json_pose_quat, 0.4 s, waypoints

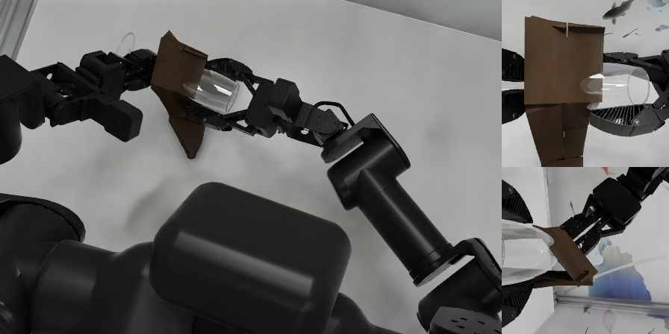R 362 175 212, 13 97 -20, 99 -13 1, 69. L 376 259 219, 59 -43 -69, -73 8 -68, 8. Camera 59 -5 1301, 17 5 -98, 27 -96 0
{"right": {"position": [0.362, 0.175, 0.212], "rotation": [0.413, -0.582, -0.513, -0.478], "gripper": 0.069}, "left": {"position": [0.376, 0.259, 0.219], "rotation": [0.110, -0.561, 0.727, -0.380], "gripper": 0.008}}

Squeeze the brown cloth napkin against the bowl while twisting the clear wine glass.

{"right": {"position": [0.358, 0.177, 0.211], "rotation": [0.416, -0.580, -0.515, -0.475], "gripper": 0.067}, "left": {"position": [0.372, 0.261, 0.217], "rotation": [0.322, -0.413, 0.633, -0.570], "gripper": 0.000}}
